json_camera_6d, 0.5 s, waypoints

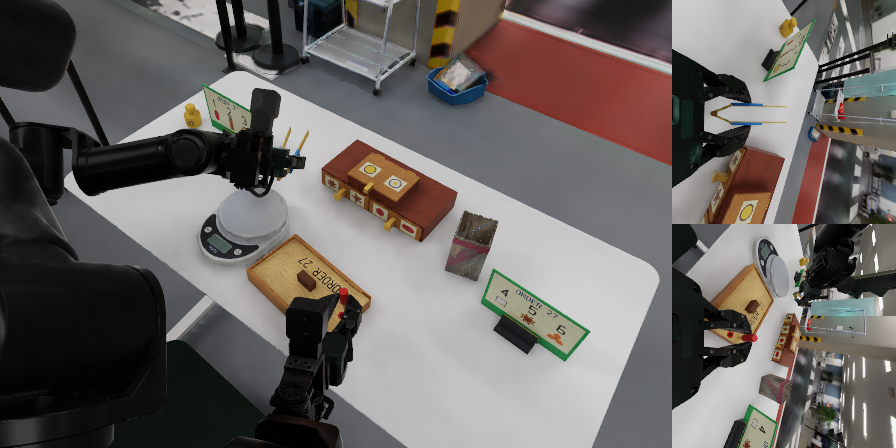R 11 128 821, 26 -45 86, 97 12 -23, 15. L -111 -143 1084, 17 -13 98, 98 17 -14, 44. Camera 805, 0 -65 -76
{"right": {"position": [0.011, 0.128, 0.821], "rotation": [0.002, -0.887, -0.461, 0.967, 0.120, -0.227], "gripper": 0.015}, "left": {"position": [-0.111, -0.143, 1.084], "rotation": [0.147, -0.977, -0.152, 0.975, 0.169, -0.143], "gripper": 0.044}}

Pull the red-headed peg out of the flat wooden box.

{"right": {"position": [0.054, 0.122, 0.845], "rotation": [-0.614, -0.784, -0.095, 0.789, -0.607, -0.096], "gripper": 0.000}, "left": {"position": [-0.169, -0.054, 1.001], "rotation": [0.273, -0.945, -0.178, 0.910, 0.314, -0.269], "gripper": 0.042}}
